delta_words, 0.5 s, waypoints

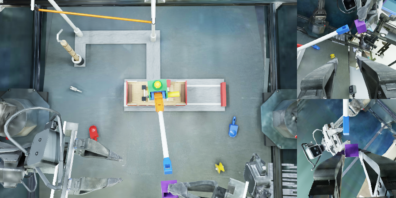R 37 426 -129, -88 38 29, 6 69 -72, 22. L -69 456 -95, 95 30 -13, 2 -45 -89, 30. Camera 857, -2 100 8, 100 2 0

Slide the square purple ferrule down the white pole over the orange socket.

R left 2 down 5 away 9 tipnear 1 ccw 1 close 22 L right 0 tipaway 0 close 1
